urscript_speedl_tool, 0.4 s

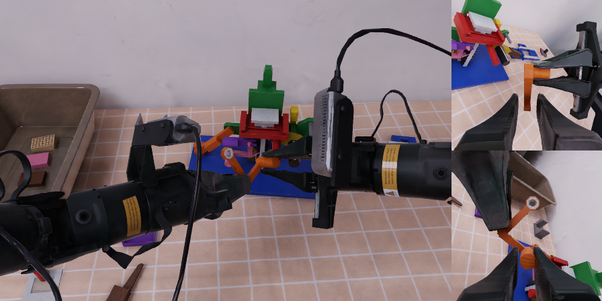R 51 364 317, -82 39 41, 9 -63 77, 13. L 2 371 291, 80 34 49, 59 -61 -54, 20. Camera 543, -2 73 68, 100 3 0

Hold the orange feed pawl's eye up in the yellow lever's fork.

speedl(in_tool([0.000, 0.000, 0.000, 0.00, 0.00, 0.00]), a=5) # right
rq_move(255) # right
speedl(in_tool([-0.001, 0.000, 0.000, 0.00, 0.00, 0.00]), a=5) # left
rq_move(208) # left
